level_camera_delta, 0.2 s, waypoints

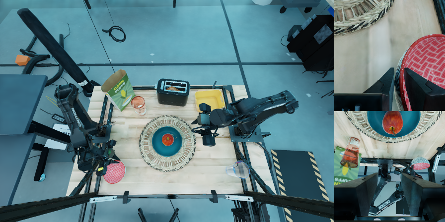R 124 632 209, -68 73 3, 0 4 -100, 34. L -283 833 77, 64 73 -24, -6 -26 -96, 10. Camera 933, -1 91 42, 100 1 0

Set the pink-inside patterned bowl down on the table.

R502497501499499500501 L493511498501500500490
